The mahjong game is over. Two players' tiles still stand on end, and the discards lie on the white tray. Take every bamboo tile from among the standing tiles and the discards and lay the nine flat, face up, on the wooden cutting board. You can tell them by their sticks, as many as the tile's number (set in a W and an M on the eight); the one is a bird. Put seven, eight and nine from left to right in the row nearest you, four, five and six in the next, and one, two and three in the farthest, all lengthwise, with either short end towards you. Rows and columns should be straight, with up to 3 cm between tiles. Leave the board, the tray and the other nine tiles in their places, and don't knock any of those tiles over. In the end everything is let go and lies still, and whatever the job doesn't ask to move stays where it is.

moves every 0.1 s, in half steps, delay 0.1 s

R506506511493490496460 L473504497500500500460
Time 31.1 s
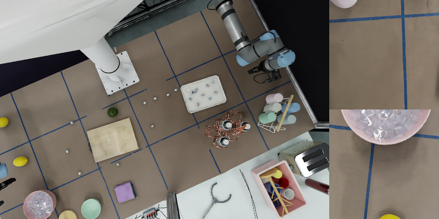C584 R250802165497600508414501448088 L642799344499599511406503465087

R515514522488480492460 L447508492497502500460
R527526541477460484460 L400516487496502499460
R539536558469446474490 L361522480494504500490
R548542572465434467460 L325528477493504499460
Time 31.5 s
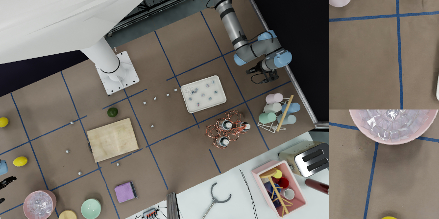C584 R251804167499600503419501442071 L637800343499599511406503465066

R553546582462426462467 L302530475492504500472
R556546587463422457481 L288532472492504500482
R556546590466422455482 L282534473492504500482
R553546593471422452488 L278534471492504500493
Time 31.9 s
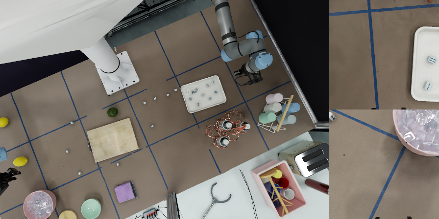C584 R257810176515598490439501421038 L615803340500600508406502467034

R552546594476424450500 L277534473492506500500
R550544593480426451500 L277534473492506500500
R547544593484426450500 L277532473492506500500
R546542589488430451500 L298530476492504500500
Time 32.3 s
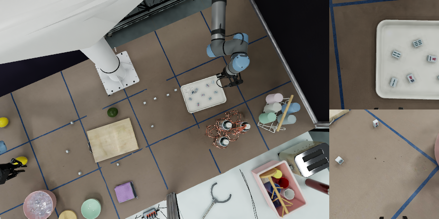C584 R264816186538591488467501406030 L588808336500600505405502469030

R544540585493432452500 L318526478492504500500
R541538579496436455500 L355520483493502502500
R537534575498440458500 L389516487
R529528563500450465500 L426510491
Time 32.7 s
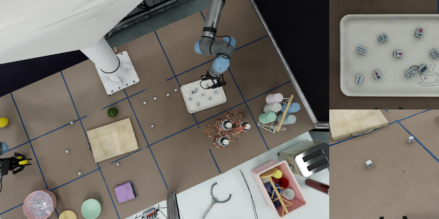C584 R270821195558581498495501400030 L566811333500600501405501470030

R523524552500460473500 L456506495
R514516535501474482500 L474502495
R509510522501484490500 L486500498
R505504513500490494500 L493498499
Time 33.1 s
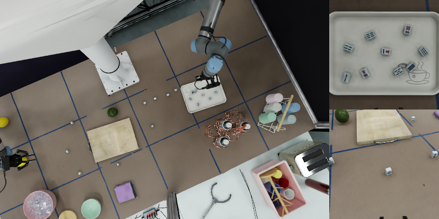C584 R273824202567573509513500401030 L559812333500600501405500470030

R503502506 L499498499
hold
L504500498
L506500500
